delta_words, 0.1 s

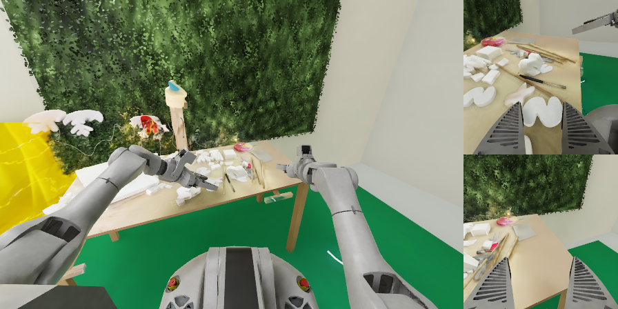R 275 448 756, 2 44 90, 100 -1 -2, 118. L -97 497 686, 62 62 47, 60 1 -80, 78. Base. Camera 545, 0 46 89, 100 0 0

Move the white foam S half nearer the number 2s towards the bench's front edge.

R right 0 L right 3 down 5 near 3 cw 1 close 4 B500500500
